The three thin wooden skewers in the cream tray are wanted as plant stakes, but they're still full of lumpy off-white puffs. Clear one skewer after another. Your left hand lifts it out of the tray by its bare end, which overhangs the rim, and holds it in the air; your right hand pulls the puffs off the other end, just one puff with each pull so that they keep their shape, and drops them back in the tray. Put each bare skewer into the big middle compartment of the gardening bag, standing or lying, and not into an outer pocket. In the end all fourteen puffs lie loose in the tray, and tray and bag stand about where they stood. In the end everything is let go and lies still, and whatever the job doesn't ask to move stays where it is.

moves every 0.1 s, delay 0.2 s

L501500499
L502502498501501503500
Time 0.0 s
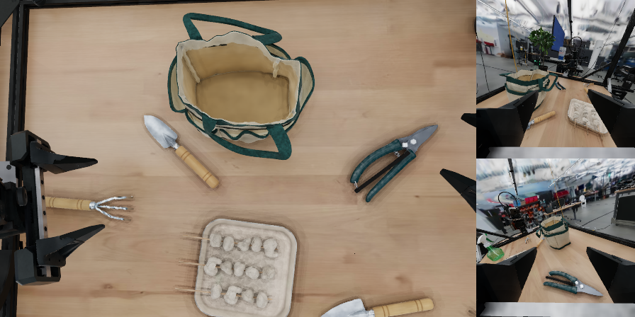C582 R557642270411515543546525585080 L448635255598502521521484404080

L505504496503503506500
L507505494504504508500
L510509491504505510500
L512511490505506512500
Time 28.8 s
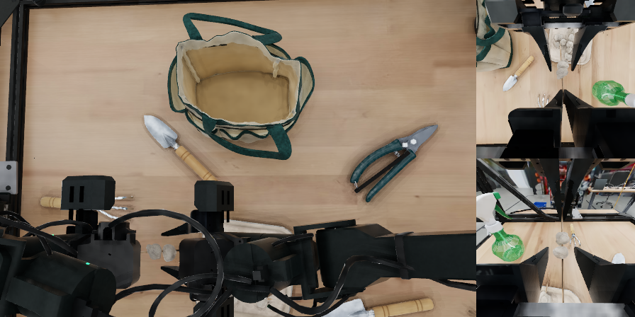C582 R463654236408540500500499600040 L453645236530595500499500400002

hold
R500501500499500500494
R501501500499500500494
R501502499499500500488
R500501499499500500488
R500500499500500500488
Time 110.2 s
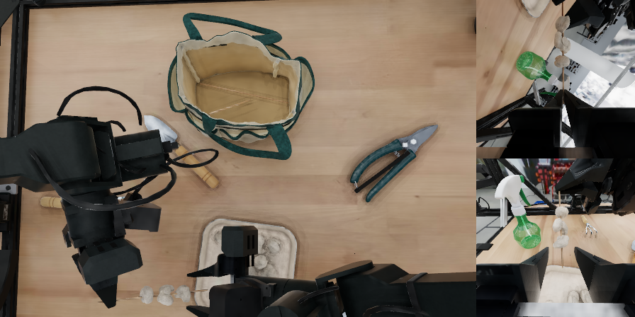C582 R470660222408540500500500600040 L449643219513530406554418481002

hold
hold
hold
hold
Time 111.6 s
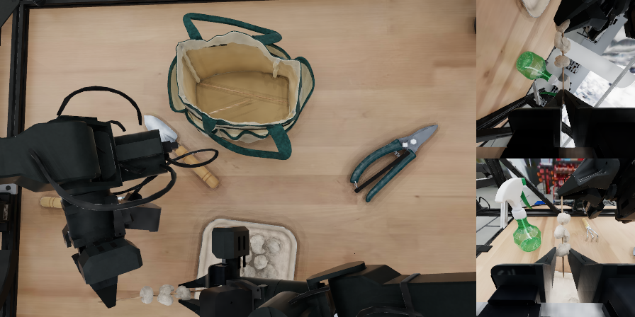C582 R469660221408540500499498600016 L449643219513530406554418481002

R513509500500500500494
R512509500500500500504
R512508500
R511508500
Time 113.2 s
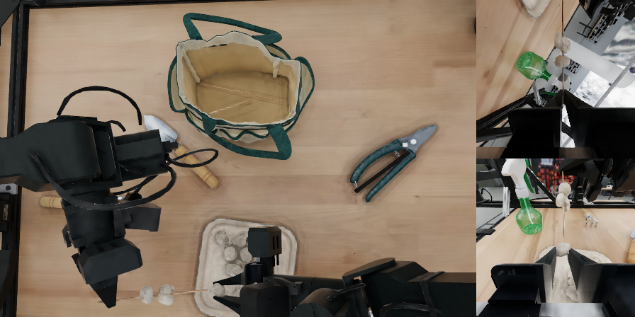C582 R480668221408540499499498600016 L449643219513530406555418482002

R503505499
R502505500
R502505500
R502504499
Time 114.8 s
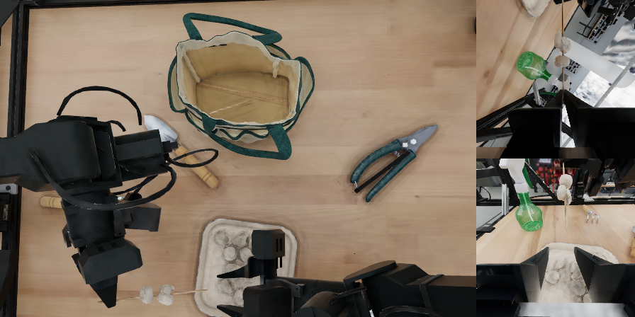C582 R479668220409541501500499600040 L449643219513530406555418482002

R467478501
R468480502
R478485501
R488492501
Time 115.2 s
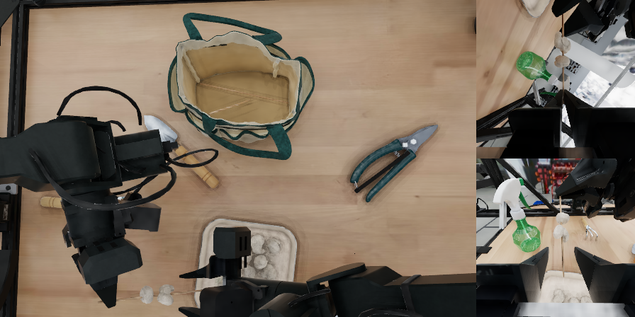C582 R467659221409541501501500600040 L449643219513530406555418482002

R496499500
hold
hold
hold
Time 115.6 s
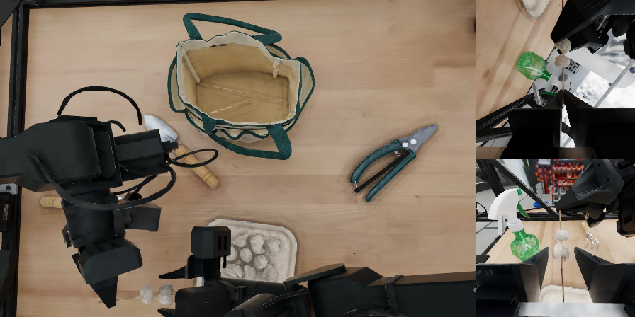C582 R462656222409541501501500600040 L449643219513530406555418482002

R500499498500499501494
R500499499501499501494
R500499499501499501488
R500499499500499500488
R500500499500500500488
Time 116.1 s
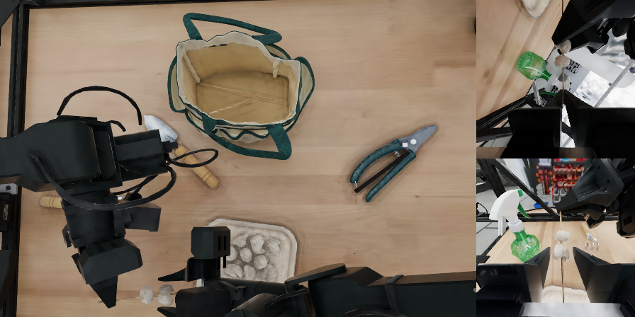C582 R462656222408540500500499600034 L449643219513530406555418482002

R500500500500500500488
R501501500500500500488
R503502500500500500489
R507505500500500500491
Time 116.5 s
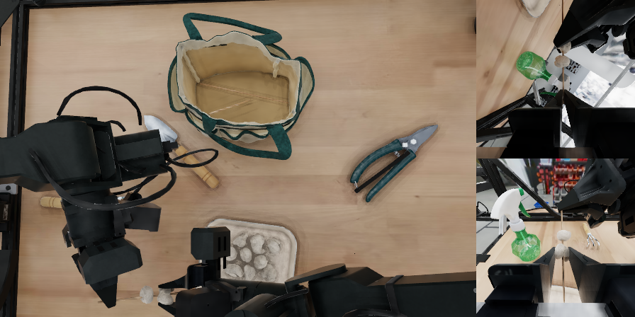C582 R462656221409540500499499600016 L449643219513530406555418482002

R511508500500500500494
R513509499500500500494
R513509500500500500504
R513509500
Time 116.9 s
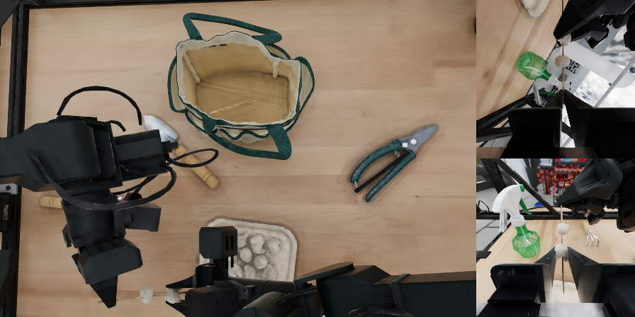C582 R465658221408540500499499600016 L449643219513530406554418482002

R512508499
R510507500
R510507500
R511508499
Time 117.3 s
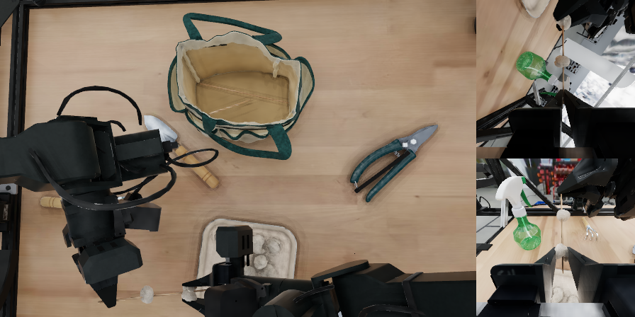C582 R470661221408540500499499600016 L449643219513530406554418482002

R512509499
R512507500
R511507499
R510507499
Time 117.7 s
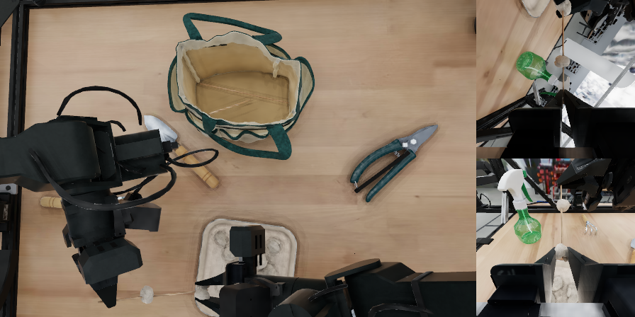C582 R474663221408540500499498600016 L449643219513530406554418482002

R509506499
R507504501
R503504498
R500505496
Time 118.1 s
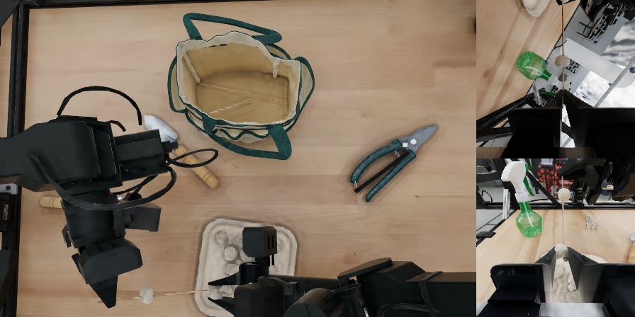C582 R478666221408540499498499600016 L449643219513530406555418482002

R498505496
R498505496
R498503496
R498503497
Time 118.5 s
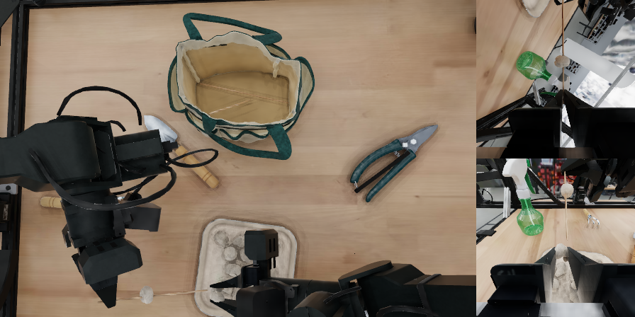C582 R478668219408540499498498600016 L449643219513530406555418482002

R498504498
R498503497
R499503497
R499503497
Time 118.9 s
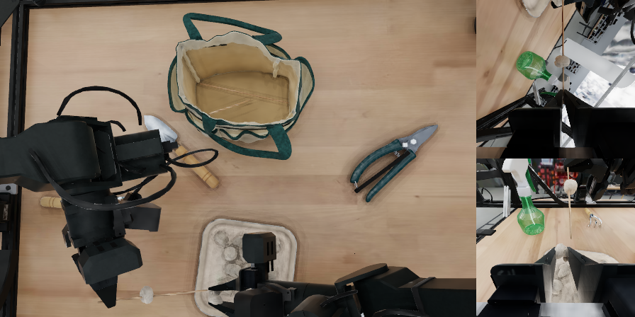C582 R478669218408540499498498600016 L449643219513530406555418482002

R499504497
R498503498
R498503498
R498504497
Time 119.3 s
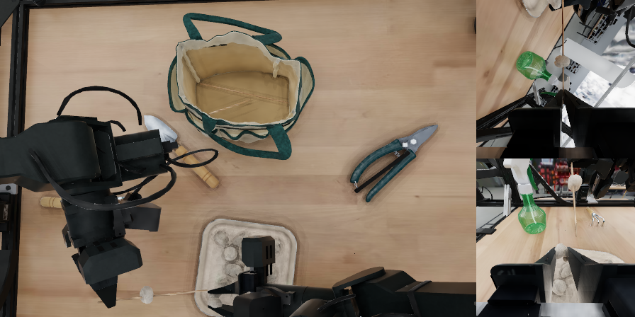C582 R477671217408540499498498600016 L449643219513530406555418482002

R499504497
hold
hold
hold
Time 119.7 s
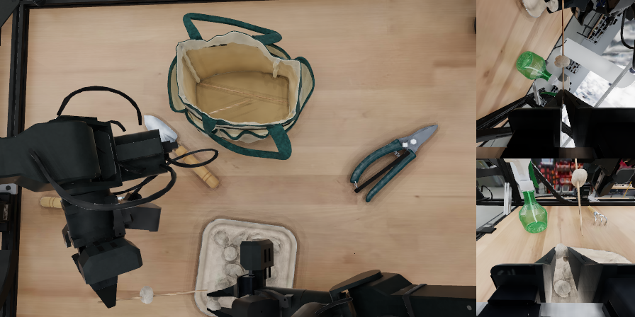C582 R477672216408540499498498600016 L449643219513530406555418482002

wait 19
R500499501499501499525
R500496500499501499525
R501483508499500499518
R502471518
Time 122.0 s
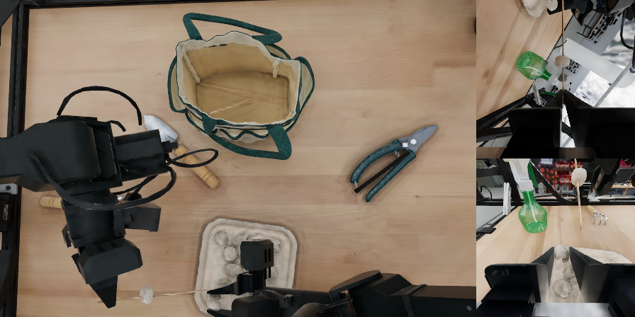C582 R477672216409541500500499600037 L449643219513530406555418482002

R483467516
R465470508
R455470503
R455471503
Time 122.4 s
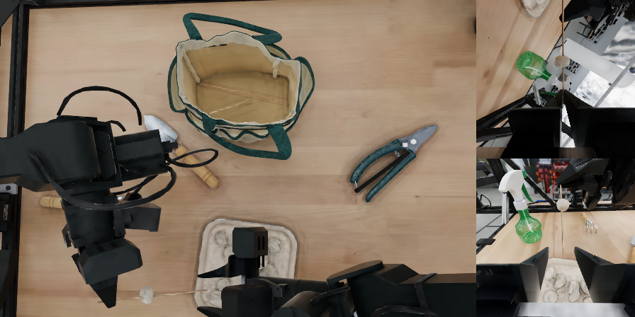C582 R472661221409541500500500600041 L449643219513530406555418482002

R470481502
R486491501
R497500500
hold
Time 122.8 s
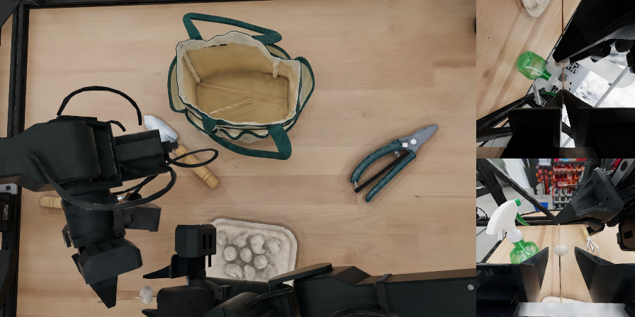C582 R458652222409541500500501600041 L449643219513530406555418482002

hold
hold
R500501500501500500494
R500500500502500501494
R500500499502500501488
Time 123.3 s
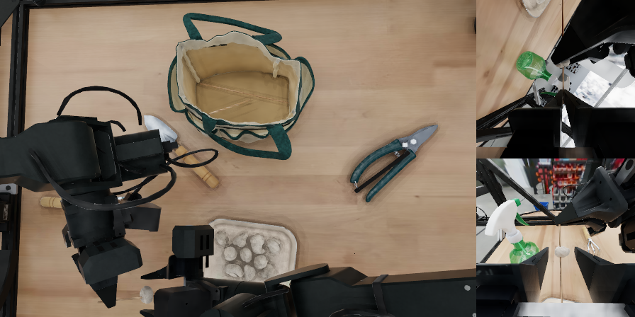C582 R457652222409541500500500600039 L449643219513530406555418482002

R500500499501500500488
R500501500500500500488
R499500501500500501488
R501501500500500500488
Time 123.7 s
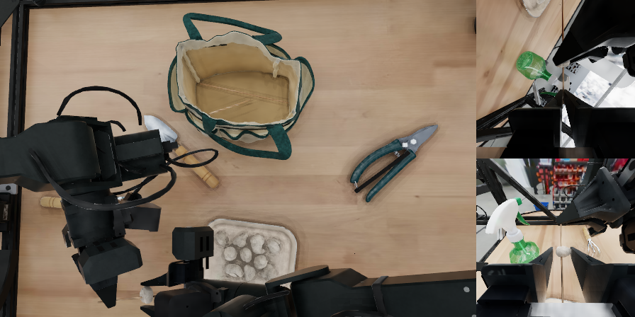C582 R457652222409541500499499600025 L449643219513530406555418482002

R503501499501500500489
R507505500500500500490
R511509500500500500491
R512509499500500500492
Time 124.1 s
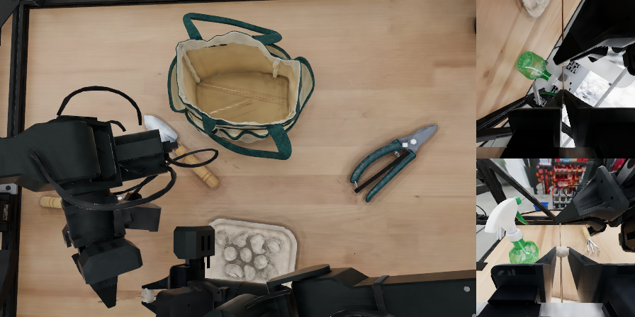C582 R458653222409541500500499600016 L449643219513530406554418481002

R513509500500500500495
R513510499500500500495
R511508499500500500504
R511508500
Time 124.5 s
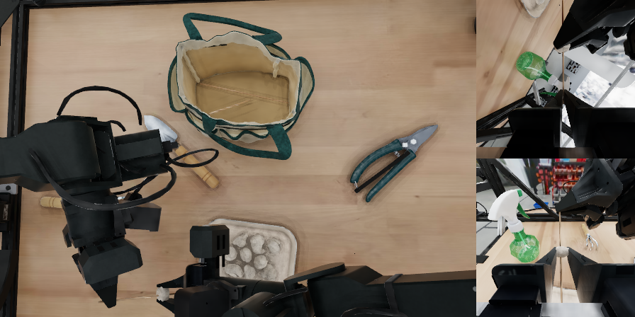C582 R462656222408540500500498600015 L449643219513530406554418482002

R512509499
R513510500
R512508499
R513509498
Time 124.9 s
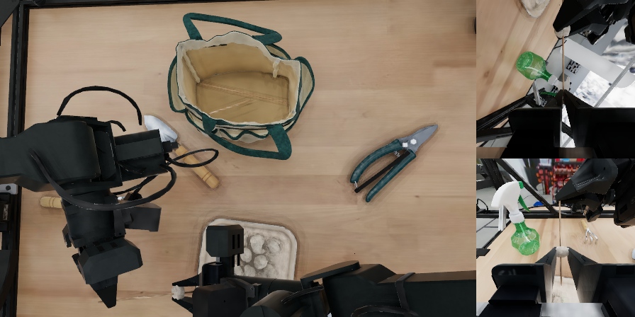C582 R467659222408540500500498600015 L449643219513530406554418482002

R511509498
R511508499
R511507500
R512509499
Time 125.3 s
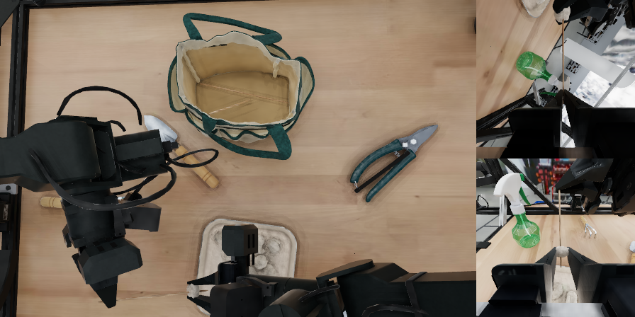C582 R472662222408540501500498600015 L449643219513530406554418482002

R511507499
R510507499
R509507499
R507505500
